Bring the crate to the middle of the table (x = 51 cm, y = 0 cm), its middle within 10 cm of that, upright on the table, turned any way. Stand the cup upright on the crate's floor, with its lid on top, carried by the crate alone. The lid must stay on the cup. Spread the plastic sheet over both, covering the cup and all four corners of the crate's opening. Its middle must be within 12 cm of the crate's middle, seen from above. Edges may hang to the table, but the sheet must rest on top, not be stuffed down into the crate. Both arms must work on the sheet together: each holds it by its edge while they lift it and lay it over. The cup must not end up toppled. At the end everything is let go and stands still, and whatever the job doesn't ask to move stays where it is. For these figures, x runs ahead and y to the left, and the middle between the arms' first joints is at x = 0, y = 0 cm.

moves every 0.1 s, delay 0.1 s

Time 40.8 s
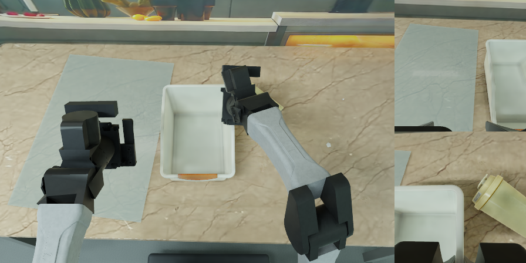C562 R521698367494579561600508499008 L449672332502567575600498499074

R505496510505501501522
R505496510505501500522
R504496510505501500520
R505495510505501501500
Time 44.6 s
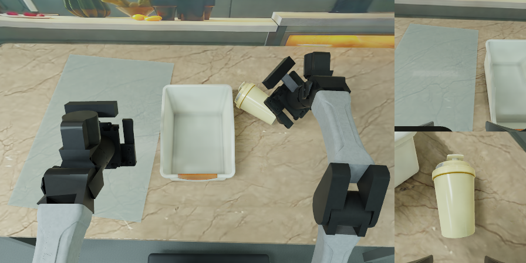C562 R563703373473585545567483572073 L449672332502567575600498499074

R490511514503495502500
R492508512502497502500
R493509510501498502500
R493509509501498502500
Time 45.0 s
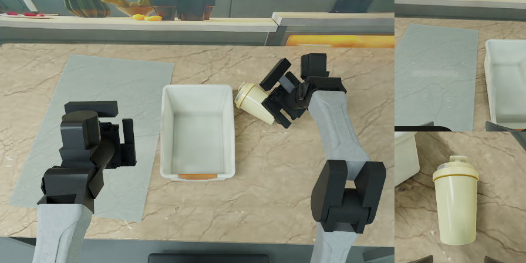C562 R562704375472585545565482574073 L449672332502567575600498499074

R493510509501498502500
R494510507
R496508504
R498504502
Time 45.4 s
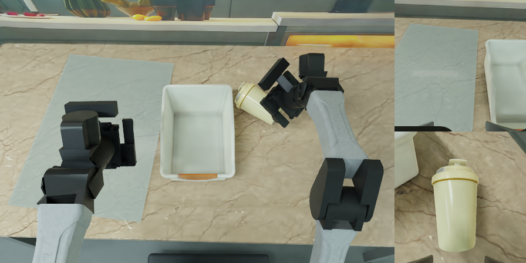C562 R561707377470584546564482575073 L449672332502567575600498499074

hold
R500498501
hold
hold
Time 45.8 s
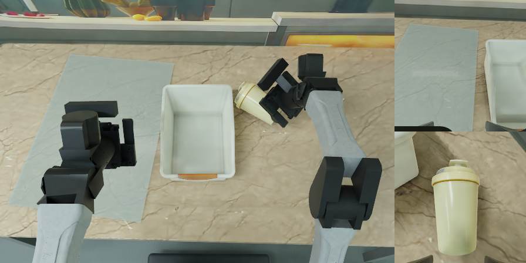C562 R561707378469583546564482575073 L449671332502567575600498499074

hold
R496509502498499500500
R492517506497498500500
R490523508496498500500
R489525506495498500500
R491522504496498500500
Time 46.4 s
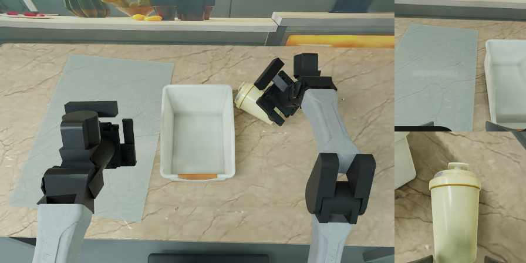C562 R558712381468584544562483577073 L449671332502567575600498499074

R494517504497499500500
R496513504
R496513505498499500500
R497509502
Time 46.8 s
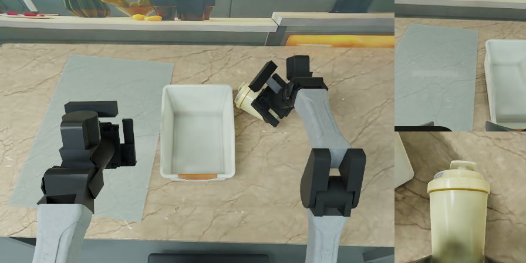C562 R556716383468585542561485578073 L449671332502567575600498499074

R498507500
R500504497
R500502497
R500503497498500500460
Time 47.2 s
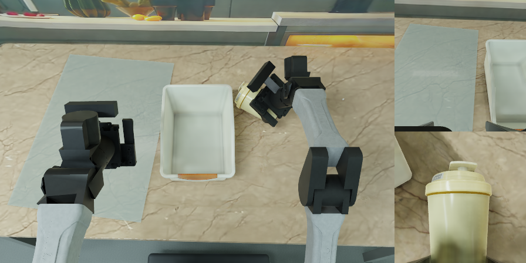C562 R556717383468585542561485578073 L449671332502567575600498499074

R500503497498500500460
R501502498499500500460
R501502498499500500460
R501502498499500500460
